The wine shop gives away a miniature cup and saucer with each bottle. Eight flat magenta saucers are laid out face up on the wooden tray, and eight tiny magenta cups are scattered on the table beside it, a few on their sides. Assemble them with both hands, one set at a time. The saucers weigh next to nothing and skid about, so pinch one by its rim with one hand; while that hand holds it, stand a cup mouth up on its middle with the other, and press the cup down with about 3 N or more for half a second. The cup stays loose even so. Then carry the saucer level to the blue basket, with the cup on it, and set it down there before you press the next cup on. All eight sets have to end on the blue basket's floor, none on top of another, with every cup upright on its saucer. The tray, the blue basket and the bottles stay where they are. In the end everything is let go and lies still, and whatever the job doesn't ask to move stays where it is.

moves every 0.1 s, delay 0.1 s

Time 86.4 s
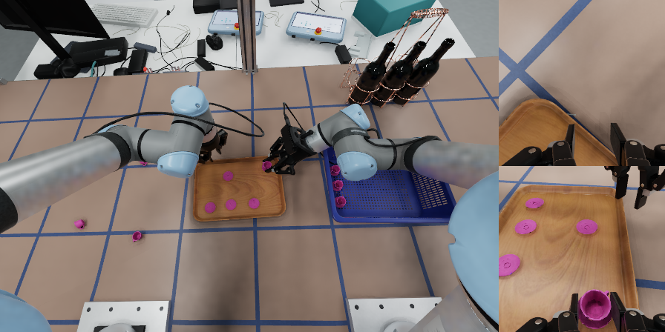C566 R510668321427567487483501599035 L462668332495600507566498575039

L379497506503450523500
L374493502505449524500
L377490499506450525500
L387488495507455523500
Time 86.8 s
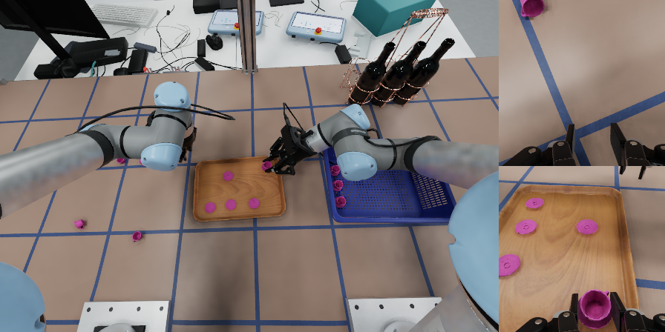C566 R510668321427567487483501599035 L434667334475597503531505595039

L401487493506461521500
L420488492506468518500
L441490493504477513500
L462493495503485509500
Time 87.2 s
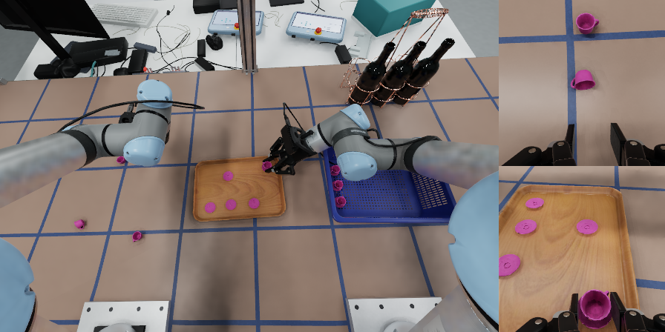C566 R510668321427567487483501599035 L410664332458591496497503600039

L478496497502491505500
L488498498501495503500
L493499499
L496499499
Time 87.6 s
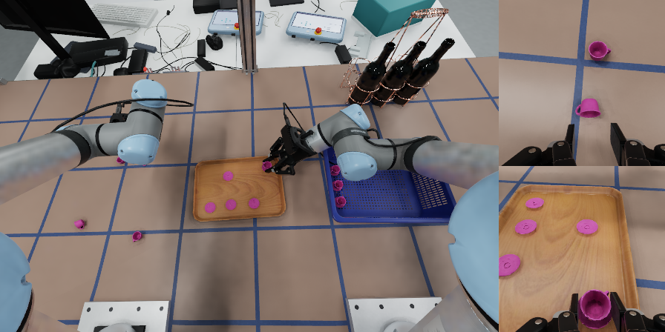C566 R510668321427567487483501599035 L403663332454588494487500599039

L497499499
L498500500
hold
hold
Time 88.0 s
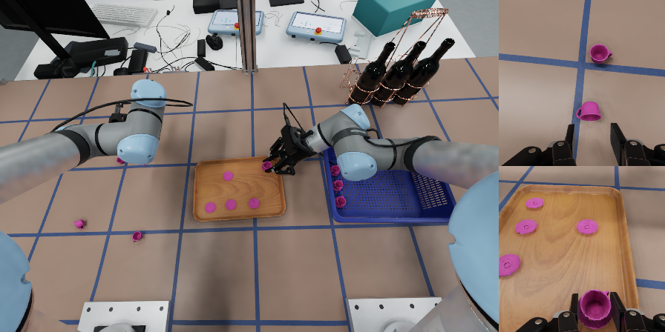C566 R510668321427567487483501599035 L402663331453588494486500599039

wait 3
R504496501
R516486502500501499490
R533470503500503499490
R553452502501504499490
R570435497501505499490
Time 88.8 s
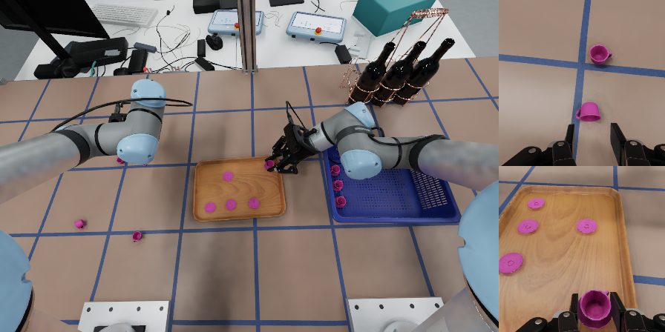C566 R513665321427568488484501599035 L402663331453588494486500599039

R583423489501505499490
R588415478500506499490
R587413468500506500490
R580416460500506500490
